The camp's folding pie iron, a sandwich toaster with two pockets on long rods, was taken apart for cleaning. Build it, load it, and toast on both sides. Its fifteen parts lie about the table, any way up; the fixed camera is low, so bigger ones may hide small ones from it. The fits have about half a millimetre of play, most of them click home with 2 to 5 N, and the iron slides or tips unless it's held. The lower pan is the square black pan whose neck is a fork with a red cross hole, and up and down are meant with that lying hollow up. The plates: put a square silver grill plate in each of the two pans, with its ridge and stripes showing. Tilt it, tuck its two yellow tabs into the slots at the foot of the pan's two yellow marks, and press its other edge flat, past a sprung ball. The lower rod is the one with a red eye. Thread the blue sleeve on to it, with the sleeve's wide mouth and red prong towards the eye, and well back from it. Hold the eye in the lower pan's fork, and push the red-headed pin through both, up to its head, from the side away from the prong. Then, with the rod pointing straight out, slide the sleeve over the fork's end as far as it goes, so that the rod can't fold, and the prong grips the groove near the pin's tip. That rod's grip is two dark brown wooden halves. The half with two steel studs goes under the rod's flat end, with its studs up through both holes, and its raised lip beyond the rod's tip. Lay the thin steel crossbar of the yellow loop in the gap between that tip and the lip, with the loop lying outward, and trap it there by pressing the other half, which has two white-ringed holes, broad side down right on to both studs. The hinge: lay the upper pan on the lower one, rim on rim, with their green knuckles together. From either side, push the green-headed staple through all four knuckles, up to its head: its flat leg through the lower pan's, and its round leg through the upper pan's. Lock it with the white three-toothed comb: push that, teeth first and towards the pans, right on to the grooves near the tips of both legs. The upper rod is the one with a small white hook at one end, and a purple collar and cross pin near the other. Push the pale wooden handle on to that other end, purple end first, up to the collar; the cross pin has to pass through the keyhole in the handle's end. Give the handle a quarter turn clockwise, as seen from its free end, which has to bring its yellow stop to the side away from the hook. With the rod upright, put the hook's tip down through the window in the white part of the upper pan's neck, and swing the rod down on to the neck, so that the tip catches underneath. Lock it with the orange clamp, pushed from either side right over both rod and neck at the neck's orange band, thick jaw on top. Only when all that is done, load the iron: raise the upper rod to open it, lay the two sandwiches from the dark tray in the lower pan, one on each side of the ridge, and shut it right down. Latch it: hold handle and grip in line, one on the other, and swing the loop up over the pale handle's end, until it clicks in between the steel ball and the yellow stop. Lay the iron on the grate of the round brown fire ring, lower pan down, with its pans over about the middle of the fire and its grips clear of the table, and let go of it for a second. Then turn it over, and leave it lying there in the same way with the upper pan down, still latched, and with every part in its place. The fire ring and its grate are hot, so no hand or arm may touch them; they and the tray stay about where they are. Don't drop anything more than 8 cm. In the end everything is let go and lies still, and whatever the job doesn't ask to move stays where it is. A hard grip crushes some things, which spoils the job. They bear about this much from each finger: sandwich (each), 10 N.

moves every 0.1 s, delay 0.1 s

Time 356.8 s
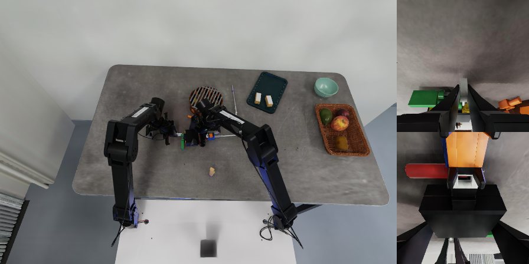C561 R495742377449586496509500400076 L479743382549587504492500600009

R501504502 L514500499500501497492
R501504502 L514500499500502497492
R501504501 L514500499500502496492
R501504501 L514500499500502496492
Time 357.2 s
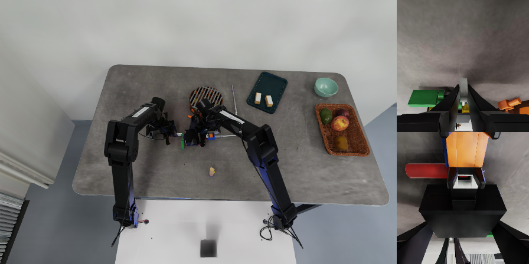C561 R495742377449586496509500400076 L479743382548588504491500600009

R501504501 L514500499500502496492
R501504501 L514500499500502496492
R501504502 L513500499500502496492
R501504502 L513500499500502495492
R501504501 L514500499500502495492
R501503501 L514500499500502495492
R501503501 L513500499500502495492
R501504501 L514500499500502495492
R501504501 L514500499500502495492
R501503501 L515500499500502495492
R501503501 L517500499499502495492
R501504501 L518500500499502495492
R500504501 L519501500499503495492
R500503501 L519500500500503495492
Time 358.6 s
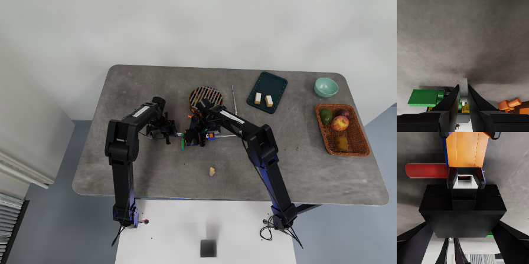C561 R496742378450586496508500400076 L480743382547588503491502600009

R500504501 L518500500500503495492
R500503500 L518501499500503495492
R500503500 L518501499500502495492
R499504500 L517501499501502495492
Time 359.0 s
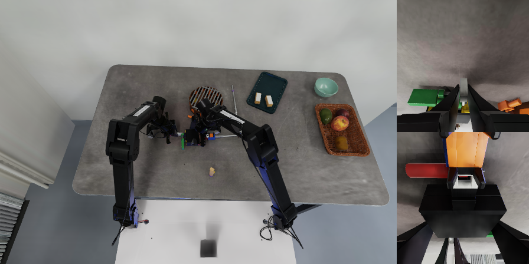C561 R496742378450586496508500400076 L480743382547588502491502600009

R499504500 L517501499501503495492
R499503500 L517501499501503495492
R499503500 L517500499501503495492
R499503500 L517501499501503495492
R499503500 L517501499501503495492
R499504500 L517501499501503495492
R499503500 L517501499501503495492
R499503500 L517501499501503495492
R499504500 L519500499501503495492
R499503500 L520501500501503494492
R499503500 L522501500501503494492
R499503500 L523500501501503494492
R499503499 L522501500501503494492
R498504499 L522501499501503494492
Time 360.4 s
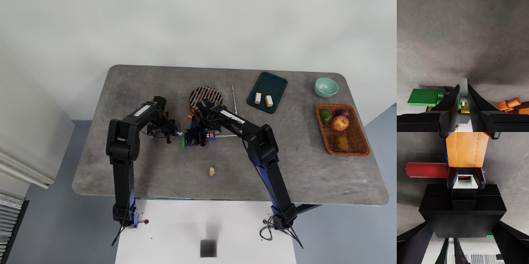C561 R496742378450586497507500400076 L480743383547588502491502600009

R498504498 L521501499501503494492
R498503498 L521501499501503494492
R498503498 L521501499501503494492
R498504498 L521501499501503494492
R498503498 L521501499501504494492
R498503498 L521501499501504494492
R498504498 L521501499501504494492
R498503498 L521501499501504494492
R498503498 L521501499501504494492
R498503498 L521501499501503494492
R498503498 L521501499501503494492
R498503498 L500500500500500500492
R498504498
R498504498 L502501499
R498503498 L502501499
R498503498 L499501499
R498504498 L496502499500501499492
R498504498 L496502499
R498503498 L494502498500502497492
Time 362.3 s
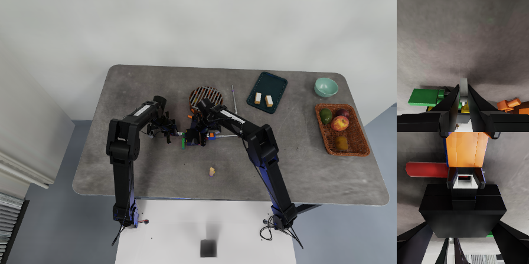C561 R496742378450586497507501400076 L480743383547588502491502600009

R498503498 L493502498500504494492
R498504498 L494502498500504495492
R498503498 L497503499500502497492
R498503498 L500502498
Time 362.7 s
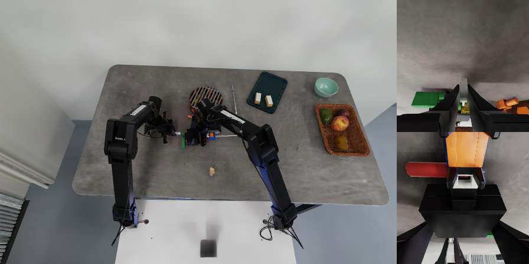C561 R496742378450586497507501400076 L478744383552585501495502600009

R498503498 L500502499
R498503498 L500502499
R498504498 L500502499
R498503498
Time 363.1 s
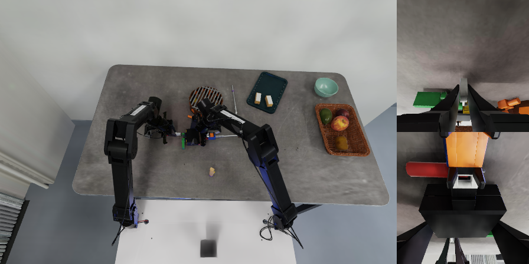C561 R496742378450586497507501400076 L478744382552585501495502600009

R498503498
R498504498
R498504498
R498503498
R498504498
R498504498
R498503498
R498503498 L501500501501500501492
R498503498 L502499502502500501492
R498503498 L503499502
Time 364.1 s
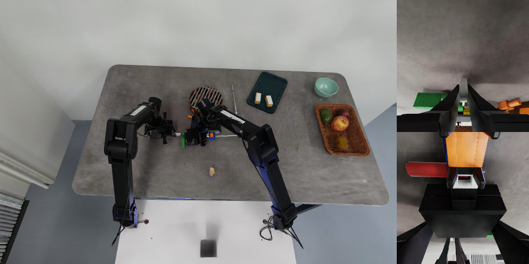C561 R496742378450586497507501400076 L478744382553585501495502600009

R498503498 L504499501
R498504498 L503498501
R498503498 L502498501
R498503498
